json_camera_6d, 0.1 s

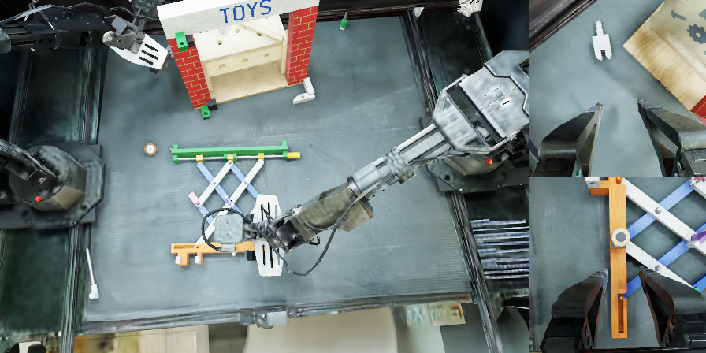R -35 138 771, -48 29 83, -3 -95 32, 34. L -265 -278 895, 19 -5 98, 88 45 -15, 36. Camera 818, -1 -32 -95
{"right": {"position": [-0.035, 0.138, 0.771], "rotation": [-0.879, -0.128, -0.460, -0.028, -0.948, 0.317], "gripper": 0.034}, "left": {"position": [-0.265, -0.278, 0.895], "rotation": [0.435, -0.890, -0.134, 0.879, 0.452, -0.150], "gripper": 0.036}}

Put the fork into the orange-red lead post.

{"right": {"position": [-0.038, 0.139, 0.762], "rotation": [-0.870, -0.134, -0.475, -0.031, -0.945, 0.324], "gripper": 0.034}, "left": {"position": [-0.259, -0.304, 0.911], "rotation": [0.392, -0.910, -0.134, 0.903, 0.409, -0.135], "gripper": 0.037}}
